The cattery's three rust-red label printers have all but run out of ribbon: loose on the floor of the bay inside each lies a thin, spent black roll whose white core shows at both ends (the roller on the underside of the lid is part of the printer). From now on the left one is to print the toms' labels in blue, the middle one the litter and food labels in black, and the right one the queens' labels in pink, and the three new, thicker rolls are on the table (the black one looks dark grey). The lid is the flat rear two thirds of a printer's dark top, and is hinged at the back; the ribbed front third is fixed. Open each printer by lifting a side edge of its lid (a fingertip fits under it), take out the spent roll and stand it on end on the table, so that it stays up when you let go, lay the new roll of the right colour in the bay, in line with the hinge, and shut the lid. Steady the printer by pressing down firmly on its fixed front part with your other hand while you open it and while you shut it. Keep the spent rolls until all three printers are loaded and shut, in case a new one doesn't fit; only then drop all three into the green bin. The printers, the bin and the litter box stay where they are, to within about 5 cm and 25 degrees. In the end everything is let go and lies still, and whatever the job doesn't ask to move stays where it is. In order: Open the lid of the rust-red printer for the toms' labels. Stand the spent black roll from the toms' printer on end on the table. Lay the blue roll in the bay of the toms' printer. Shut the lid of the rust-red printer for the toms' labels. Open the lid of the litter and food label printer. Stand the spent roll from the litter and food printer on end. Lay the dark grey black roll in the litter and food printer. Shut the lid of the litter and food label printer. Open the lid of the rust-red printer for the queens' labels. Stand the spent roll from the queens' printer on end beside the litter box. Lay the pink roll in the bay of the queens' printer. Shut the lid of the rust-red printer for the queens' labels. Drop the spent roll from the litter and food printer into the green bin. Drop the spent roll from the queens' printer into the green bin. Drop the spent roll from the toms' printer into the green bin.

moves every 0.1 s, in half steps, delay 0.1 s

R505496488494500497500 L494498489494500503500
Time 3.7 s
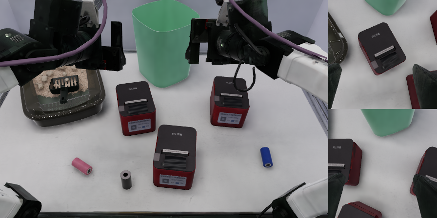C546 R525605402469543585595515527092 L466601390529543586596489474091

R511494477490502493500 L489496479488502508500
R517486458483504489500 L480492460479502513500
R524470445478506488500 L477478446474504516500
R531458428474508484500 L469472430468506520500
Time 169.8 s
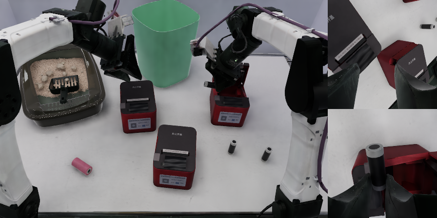C546 R540644410455588516519491598019 L481629405568567529572445457043

R402438499532518530490 L443488461467502477500
R418434503529512524490 L455488469475502482500
R417430510533514526490 L466492471480504484500
R418432514536518526490 L485496469482506484500
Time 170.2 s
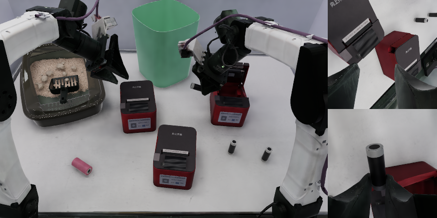C546 R528643406449583524525488596019 L472629403571566524570436468043

R412442503535520527490 L488500469481508482500
R428438510532516522490 L492502473484506485500
R420432516535516524490 L499510477487506488500
R419432517536520526490 L512516476490506490500
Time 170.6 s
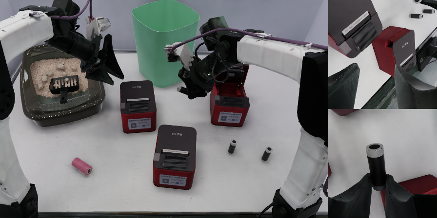C546 R518644402447579531532484593019 L470628401574564521567432470043

R410440506536522528490 L522522474490506490500
R425436510533516526490 L519522474491506492500
R421432514535516530490 L515518475491506492500
R420430518536520531490 L515510478493506490500
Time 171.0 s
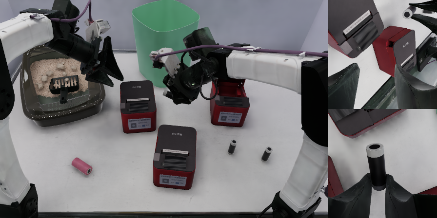C546 R507645398445574539538481590019 L470630401574564521567431471043

R408436510538524533490 L515508478494506492500
R421432511535516530490 L513508477491506492500
R417428513535518533490 L515508475491506492500
R423428518535520533490 L512506478493506493500
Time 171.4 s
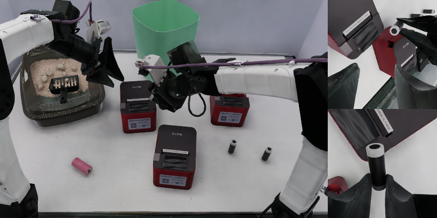C546 R497647394444568547545477586019 L470630401575563520566431471043

R423432518535522533490 L509502484494504495500
R428438512531516529490 L504498493
R434444515528514529490 L500496497
R448450520525516526490
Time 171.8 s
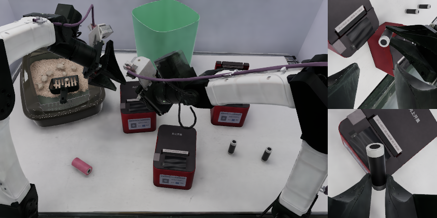C546 R488645393443560556552473581019 L472631399577561517563428472043

R454452520522514523490
R457450520521514522490
R457448517521510522490
R462448517519508521490
